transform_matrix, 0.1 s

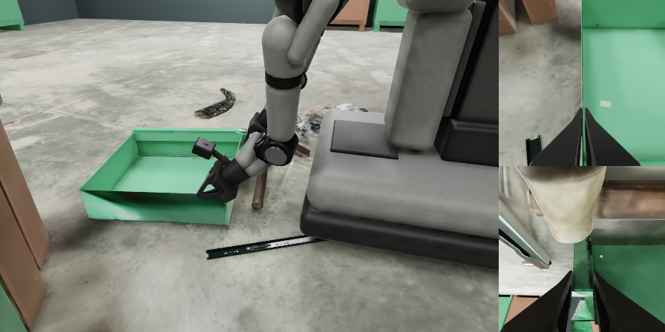R 424 -134 79, 56 8 -82, -18 98 -3, 25. L 434 223 107, 77 10 -63, 16 -99 4, 3. Camera 153 797 543, 24 -83 -50, -96 -27 0
right matrix: -0.807 -0.176 0.564 0.424 -0.160 0.984 0.078 -0.134 -0.568 -0.028 -0.822 0.079; gripper: 0.025
left matrix: 0.614 0.160 0.773 0.434 0.130 -0.986 0.101 0.223 0.778 0.039 -0.627 0.107; gripper: 0.003

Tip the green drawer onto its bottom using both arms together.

right matrix: -0.799 -0.166 0.578 0.428 -0.153 0.986 0.073 -0.138 -0.582 -0.030 -0.813 0.075; gripper: 0.014
left matrix: 0.606 0.175 0.776 0.428 0.131 -0.984 0.120 0.220 0.785 0.029 -0.619 0.099; gripper: 0.000
